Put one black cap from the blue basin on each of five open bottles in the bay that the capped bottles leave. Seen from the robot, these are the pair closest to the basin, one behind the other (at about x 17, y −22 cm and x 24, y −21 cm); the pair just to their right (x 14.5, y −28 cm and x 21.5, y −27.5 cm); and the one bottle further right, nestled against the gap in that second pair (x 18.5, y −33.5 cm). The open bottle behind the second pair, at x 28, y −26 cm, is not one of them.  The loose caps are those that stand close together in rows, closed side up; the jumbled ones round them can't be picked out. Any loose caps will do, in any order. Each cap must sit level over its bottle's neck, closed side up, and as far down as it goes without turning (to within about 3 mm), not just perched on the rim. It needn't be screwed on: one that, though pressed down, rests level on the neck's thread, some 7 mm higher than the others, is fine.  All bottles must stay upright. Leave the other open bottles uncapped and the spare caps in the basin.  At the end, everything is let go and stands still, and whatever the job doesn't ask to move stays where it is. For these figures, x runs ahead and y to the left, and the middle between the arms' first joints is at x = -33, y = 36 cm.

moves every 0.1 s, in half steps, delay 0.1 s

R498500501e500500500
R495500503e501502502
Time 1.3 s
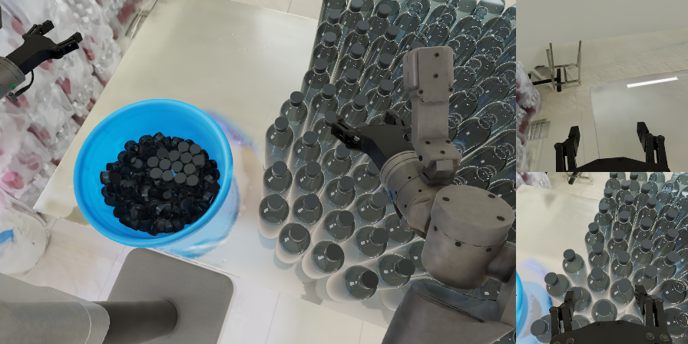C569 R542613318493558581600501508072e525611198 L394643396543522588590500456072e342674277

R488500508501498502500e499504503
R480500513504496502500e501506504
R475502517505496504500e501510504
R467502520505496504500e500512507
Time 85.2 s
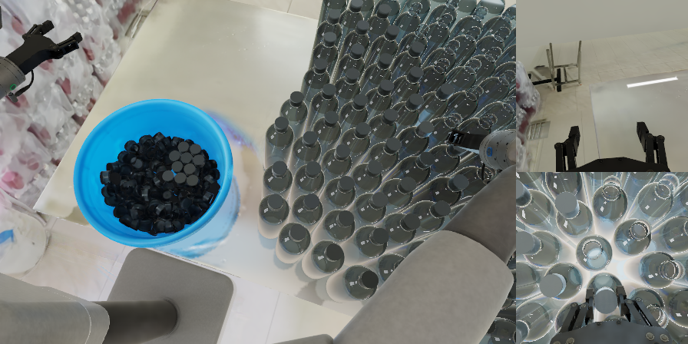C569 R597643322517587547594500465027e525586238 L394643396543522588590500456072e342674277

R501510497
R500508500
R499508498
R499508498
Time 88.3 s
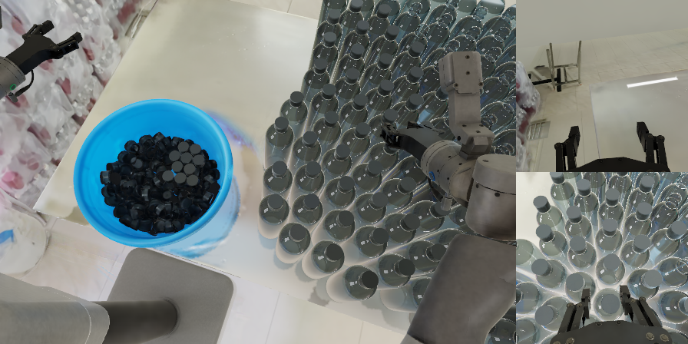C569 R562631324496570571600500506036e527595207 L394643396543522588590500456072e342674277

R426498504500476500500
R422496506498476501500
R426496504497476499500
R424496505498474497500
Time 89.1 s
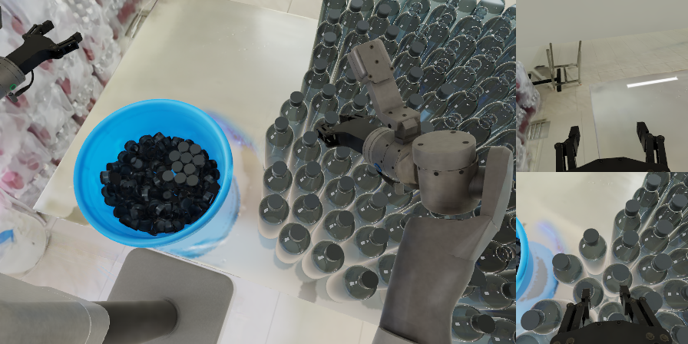C569 R532631326473572564592500539036e528594208 L394643396543522588590500456072e342674277

R425502503496474498500
R425502503496474498500
R426502504497476499500
R423504504497476499500
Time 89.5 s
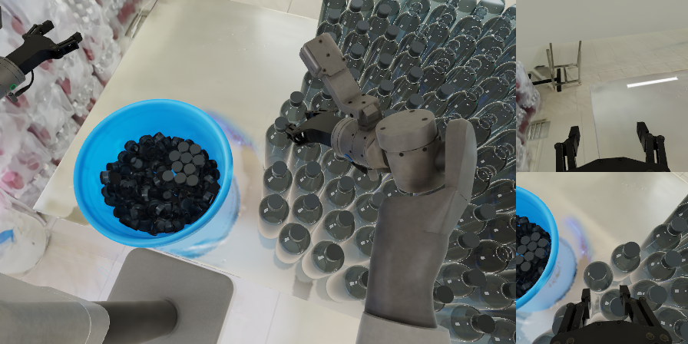C569 R515631327462574556582500557036e528590212 L394643396543522588590500456072e342674277

R423504504498474497500
R423502504498474497500
R425500503498474497500
R425500503498474497500
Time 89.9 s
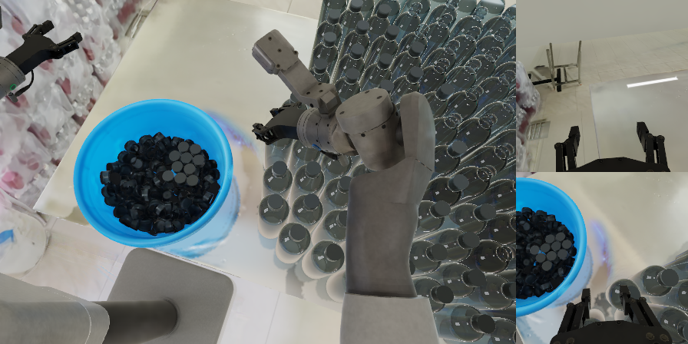C569 R500631328454575547571500570036e527586217 L394643396543522588590500456072e342674277

R425500503496476498500
R425506503496474498500
R425510503498472497500
R425518500498470497500e493488543
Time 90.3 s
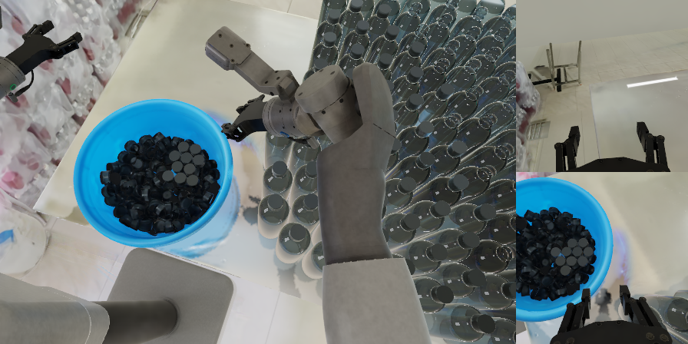C569 R485632328448577537557500582036e526582225 L394643396543522588590500456072e342674277

R427522499498470497500
R431530498497470495500
R433536497497468495500
R439544495497468495500
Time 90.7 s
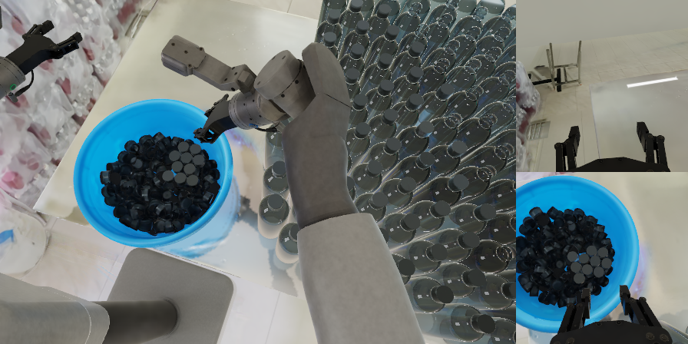C569 R471638328444579524538500593036e524579235 L394643396543522588590500456072e342674277

R445550496497468495500
R451554495498470494500
R455558494498470494500
R461564492498470494500
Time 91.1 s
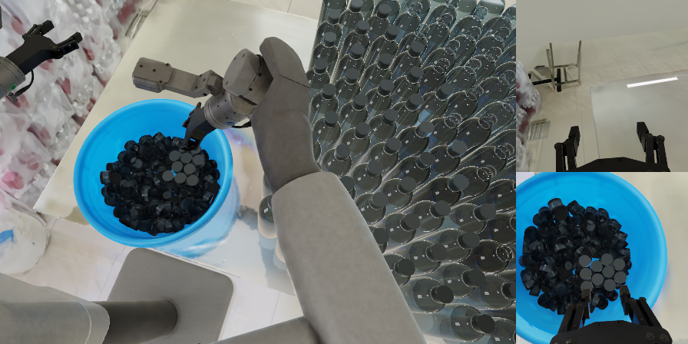C569 R461648327443582510517499599036e521579245 L394643396543522588590500456072e342674277

R466568492498470494500
R470570491498472494500e475502553
R473570492498474494500e474504551
R478564493498476494500
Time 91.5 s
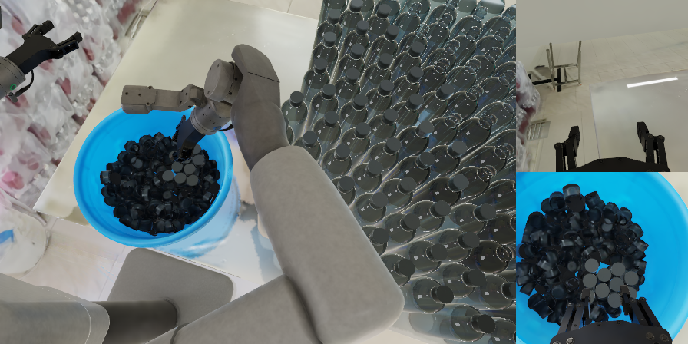C569 R455660326445584500498499600036e517580254 L394643396543522588590500456072e342674277

R481556493499480496500
R484546494499484496500
R491526497499490498500
R492520498499492498500
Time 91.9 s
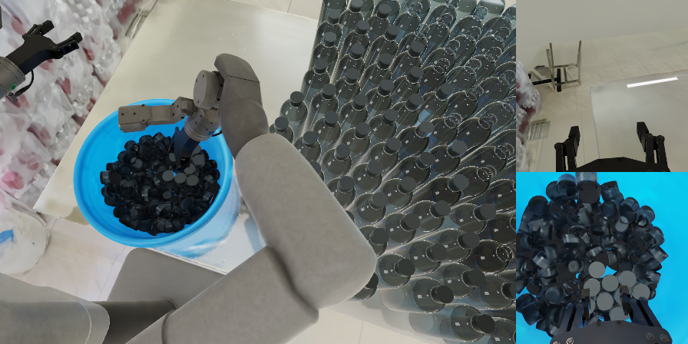C569 R452670325449585492485500599036e514582262 L394643396543522588590500456072e342674277

R493520497501492497500
R491522497501492497500
R493518497500494500500
R494516499500494500500
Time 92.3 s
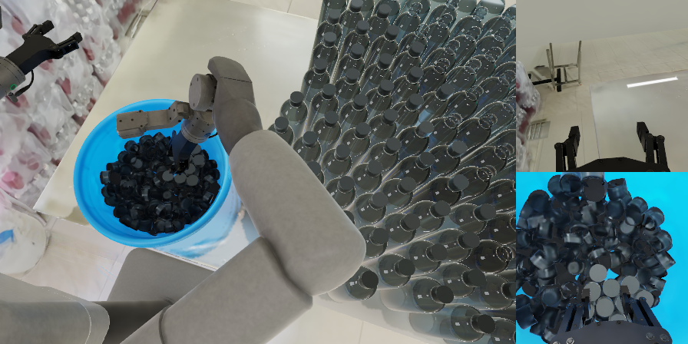C569 R450674324450586490479500598036e512583265 L394643396543522588590500456072e342674277

R496514501
R494514499499496498500
R496514498501494497500
R496512498
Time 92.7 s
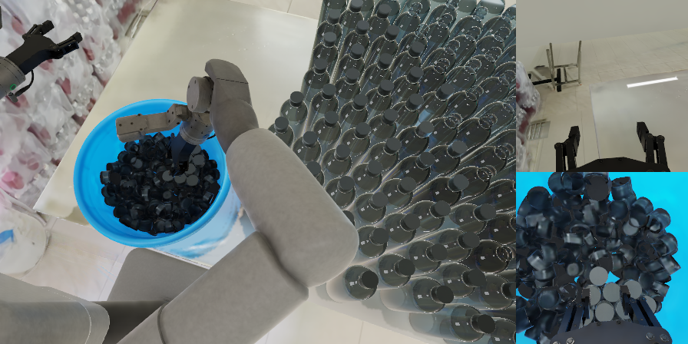C569 R450676324451586488476500597036e511584266 L394643396543522588590500456072e342674277

R497506499
hold
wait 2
R496504498
R492508496
